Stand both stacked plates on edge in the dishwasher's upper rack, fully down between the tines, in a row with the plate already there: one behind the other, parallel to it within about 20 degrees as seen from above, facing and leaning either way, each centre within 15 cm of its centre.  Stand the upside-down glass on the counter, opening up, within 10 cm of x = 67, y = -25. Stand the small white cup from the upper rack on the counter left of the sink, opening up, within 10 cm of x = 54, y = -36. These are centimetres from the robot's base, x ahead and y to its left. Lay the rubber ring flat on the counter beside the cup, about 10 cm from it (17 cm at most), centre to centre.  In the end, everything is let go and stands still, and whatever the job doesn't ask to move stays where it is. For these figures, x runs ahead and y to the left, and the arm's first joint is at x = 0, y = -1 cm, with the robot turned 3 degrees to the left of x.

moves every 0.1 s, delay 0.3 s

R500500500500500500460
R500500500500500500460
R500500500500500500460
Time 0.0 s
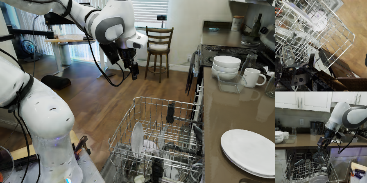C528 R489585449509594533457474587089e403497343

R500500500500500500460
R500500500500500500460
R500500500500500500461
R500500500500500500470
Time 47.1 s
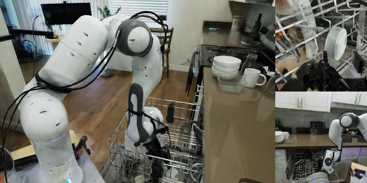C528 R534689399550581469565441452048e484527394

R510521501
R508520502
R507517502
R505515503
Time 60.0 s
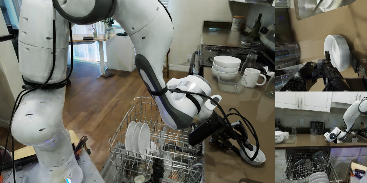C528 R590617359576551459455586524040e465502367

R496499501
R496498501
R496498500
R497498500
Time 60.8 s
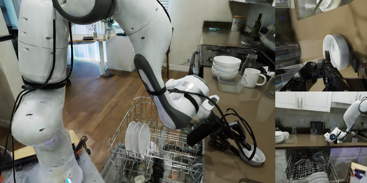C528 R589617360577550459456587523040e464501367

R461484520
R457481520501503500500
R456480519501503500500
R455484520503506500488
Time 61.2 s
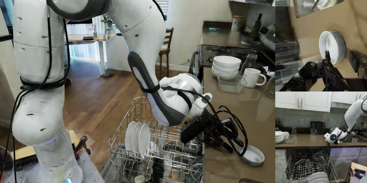C528 R583616364577550461456587523040e460499367

R455490521505509499488
R460494520505510499491
R462500522507513498500
R463504524510515497500
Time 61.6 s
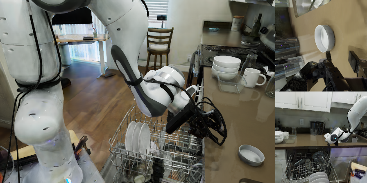C528 R571613372577550460458586527033e450495367

R467506522510515497500
R469511524511516496500
R471516525512517496500
R477516521511515497500
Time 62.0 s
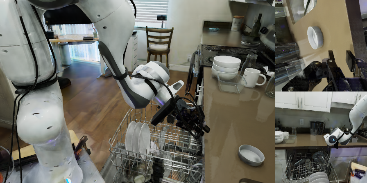C528 R560613380573551455464585538028e444494368

R483525522511515497500
R488534522512517497500
R492536520511516498500
R499542522511516499500
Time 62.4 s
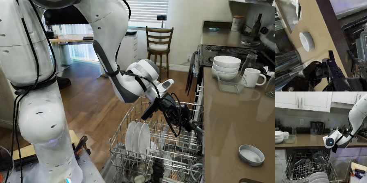C528 R551616387570553451475582552028e443494371

R504547523511516499500
R508550523511516498500
R509554523510516498500
R510557524510516498500
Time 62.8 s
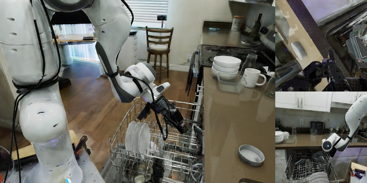C528 R546624392565556449486576564028e448496375

R511558524510516498500
R510547519508513499500
R512547516507513499500
R513549514508513499500
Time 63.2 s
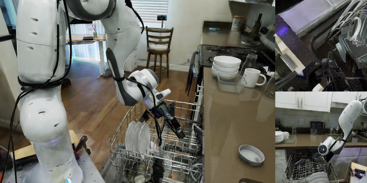C528 R546637397561559447497568573028e459501382

R514550514508513499500
R518551506506511500500
R521548499505509501500
R522543493503507502500
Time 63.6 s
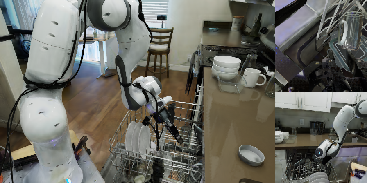C528 R548648401557562446507562578028e468508387

R521534493503505502500
R520529493503503502500
R519525495503501502500
R517523496
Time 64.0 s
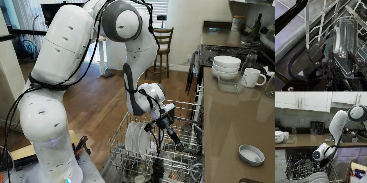C528 R551658400554563443514559579028e475515390

R516522496
R515521497
R513519498
R513519498
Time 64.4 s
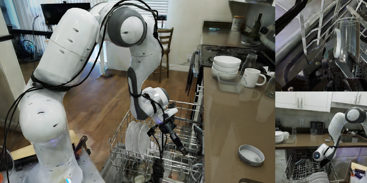C528 R554662397553563443516559579028e479518391

R513519498
R513518498
R511517499
R510515501
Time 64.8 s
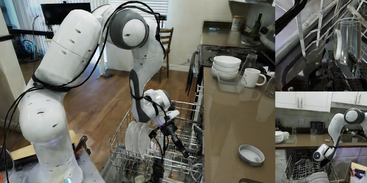C528 R555664395553563443516559579028e480520391

R509514502
R508513502
R508513502
R507512501
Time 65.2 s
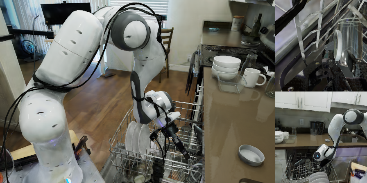C528 R556665395553563443516559579028e481521391

R505509500
R503505501
hold
R500498501
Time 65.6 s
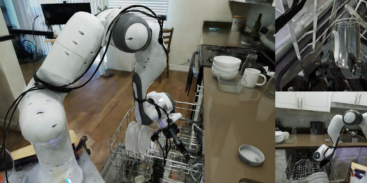C528 R558668395552565444515557581028e483522391

R499497500
R499497500
R498497500
R498497500
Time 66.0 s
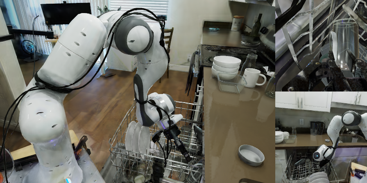C528 R559670395552565444515557581028e484524391

R499497500
R498497500
R498497500
R498497500
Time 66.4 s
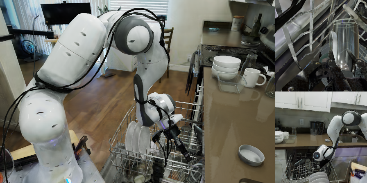C528 R559669395552565444515557581028e484524391

R498497500
R498497500
R498498500
R497499499
R497499499
R498500499
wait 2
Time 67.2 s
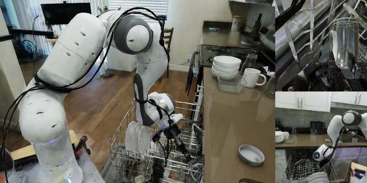C528 R559669395552565444515557581028e483523391

hold
R503504497
R506508494499501499500
R510513490
R514517486
R515519487
R517520489
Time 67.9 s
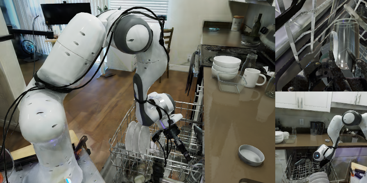C528 R558669395552565444514557581028e483523391

R517520492
R516520494
R515519495
R515518495
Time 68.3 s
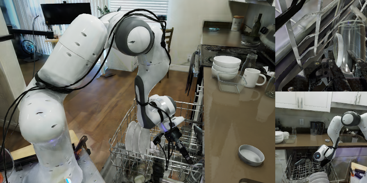C528 R560671391551564443515559579028e485525390

R515518495
R515518495
R513516497
R511515498
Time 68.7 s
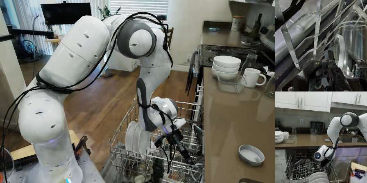C528 R561673389551564443515559579028e486526390

R510513500
R510512500
R510512500
R509512500
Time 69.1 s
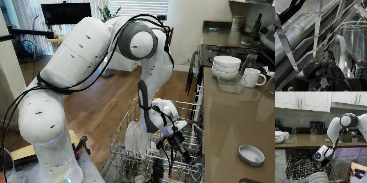C528 R562674388551564443514559579028e487528390

R508511500501501499472
R505508500500501499472
R503504500500501500475
R502500501500500500486
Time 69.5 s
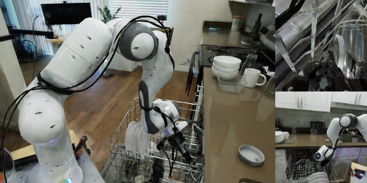C528 R564675388552564443515559580026e488529390

R500499500500500500490
R500499500500500500490
R500499500500500500490
hold
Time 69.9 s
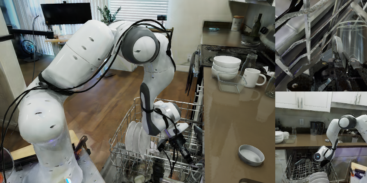C528 R565677388551564443516558580010e489530391

R494491507
R488484513
R478471525499499500490
R467458536498498501490
R456444545495496501490
R461450536495496502490
R458446535494495502490
R458441523492494504490
R455433514489493504490
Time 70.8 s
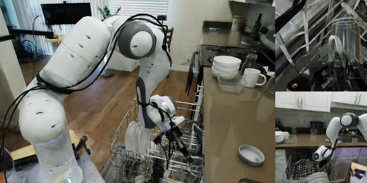C528 R560671397552564443516558580010e485526392

R456423498485491505490
R464437490488494504490
R466433481486493505490
R466429473485491505490
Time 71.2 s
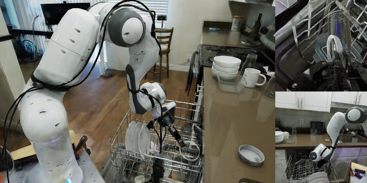C528 R552658408555562444509562578010e476517393

R464421468482489506490
R468436472486492505490
R469435468485492505490
R472435463484491505490
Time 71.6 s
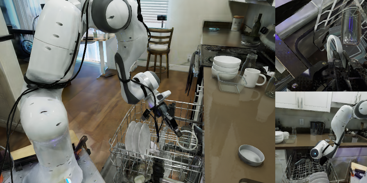C528 R547641407558558443500570571010e465507388

R477436454482489506490
R482437447482488506490
R489447442483489505490
R496456440484489504490
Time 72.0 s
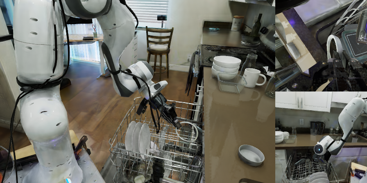C528 R543625402562553442490578562010e452499381

R499467445487490504490
R503476448488491505490
R506481449489491505490
R508484449489491505490
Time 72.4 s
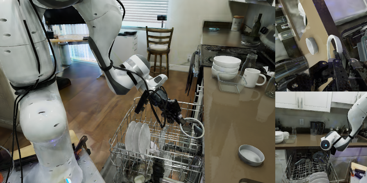C528 R543611389566547441482586548010e440494372

R504488460492493504490
R505491461492494504490
R507493462492493504490
R507494464492494504490
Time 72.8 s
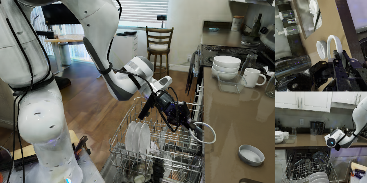C528 R549607375569543442475589537010e436493367

R510501463493495504490
R512508465494495504490
R508509475496496503490
R509516479498498503490
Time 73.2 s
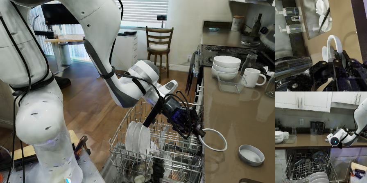C528 R553606365571541443472591530010e436492365

R511518486
R513519489
R512518490
R511517491
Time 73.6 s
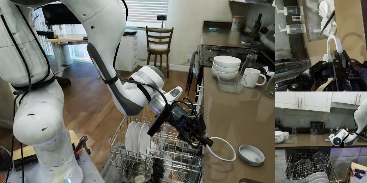C528 R557608357572540444469592525010e439493364

R507512494
R504507496
R502503498
R500504499501500500514
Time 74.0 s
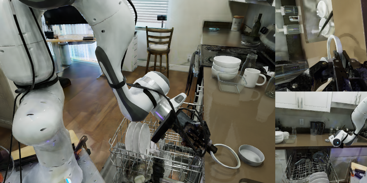C528 R560613354572540444468591525010e445494365

R499506499501500500511
R499508499501500500511
R499510499
R499510498
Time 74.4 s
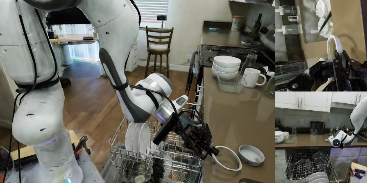C528 R561614354572541444468591525015e447495366

R499510498
R499507498
R499503498
R500500498
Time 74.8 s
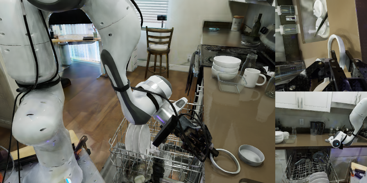C528 R561617354572541444467591525021e449495366

R499498497
R499498497
R499499497
R498499497
